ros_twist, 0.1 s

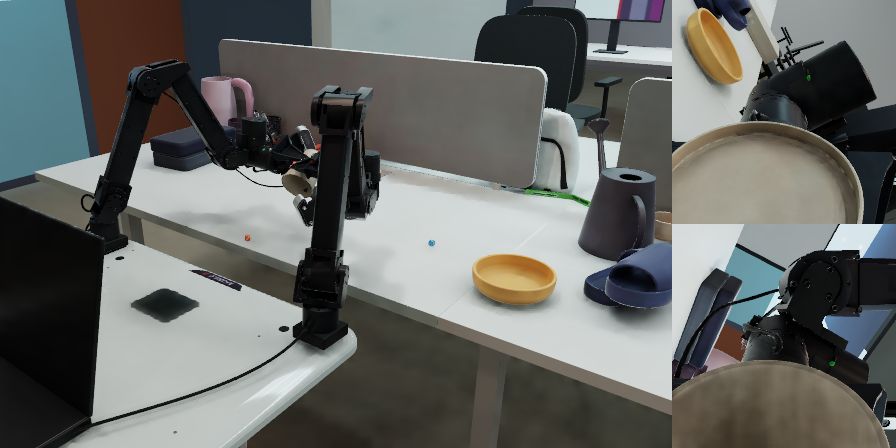R 308 -6 141, 1 100 -1, -46 1 89, 67. L 336 -5 157, -1 -100 0, -46 0 89, 60. Camera -687 -853 575, 74 56 -39, 60 -80 0

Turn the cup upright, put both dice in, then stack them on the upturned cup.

right_twist: {linear: {x: -0.006, y: -0.004, z: 0.018}, angular: {x: 0.01, y: 0.93, z: 0.01}}
right_gripper: {position: 0.065}
left_twist: {linear: {x: 0.005, y: -0.001, z: -0.011}, angular: {x: 0.04, y: 0.94, z: 0.00}}
left_gripper: {position: 0.058}
